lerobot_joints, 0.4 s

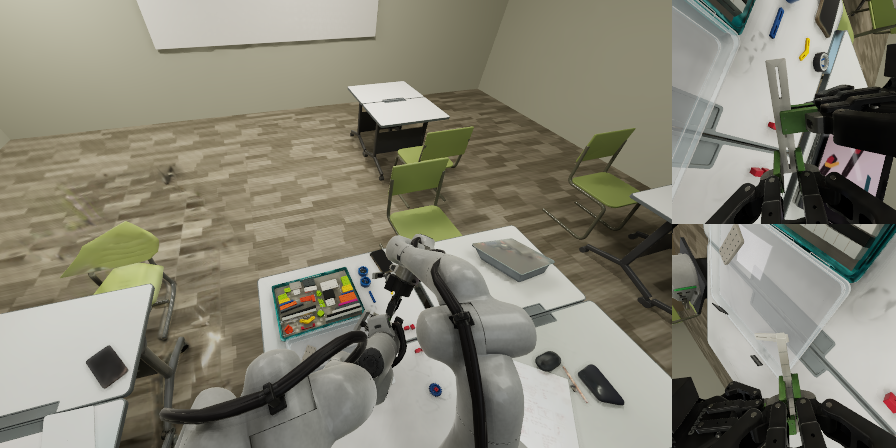R joints 17 27 -14 -108 28 91 -68, 445 -165 131, -62 35 -70, 61 -36 -71, 8. L joints -91 28 28 -133 -47 200 -80, 411 -198 132, 61 -36 -71, 61 -36 70, 16. Camera -55 5 1137, 70 4 -71, 7 -100 1
{"right_j1.pos": 17.2, "right_j2.pos": 26.6, "right_j3.pos": -14.1, "right_j4.pos": -107.6, "right_j5.pos": 28.5, "right_j6.pos": 91.5, "right_j7.pos": -67.7, "right_grip.pos": 9, "left_j1.pos": -91.4, "left_j2.pos": 28.4, "left_j3.pos": 28.0, "left_j4.pos": -132.5, "left_j5.pos": -46.6, "left_j6.pos": 199.8, "left_j7.pos": -79.6, "left_grip.pos": 19}

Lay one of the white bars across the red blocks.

{"right_j1.pos": 17.4, "right_j2.pos": 26.4, "right_j3.pos": -14.3, "right_j4.pos": -107.8, "right_j5.pos": 28.5, "right_j6.pos": 91.6, "right_j7.pos": -67.8, "right_grip.pos": 0, "left_j1.pos": -91.6, "left_j2.pos": 28.4, "left_j3.pos": 28.1, "left_j4.pos": -132.6, "left_j5.pos": -46.7, "left_j6.pos": 199.8, "left_j7.pos": -79.6, "left_grip.pos": 45}
